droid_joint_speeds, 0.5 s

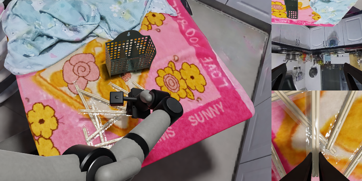R joints -41 15 -42 -48 -38 -47 -76, 459 -79 43, -28 19 -94, 50 87 2, 10. L joints 47 72 125 -141 11 -69 -75, 274 258 450, 78 3 -62, -2 100 1, 89. Camera 226 -291 788, 35 32 -88, 84 -52 15

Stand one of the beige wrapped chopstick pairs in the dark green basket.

[-0.21, 0.18, -0.14, -0.52, -0.17, -0.07, 0.27, 0.95, 0.00, 0.00, 0.00, 0.00, 0.00, 0.00, 0.00, 0.01]
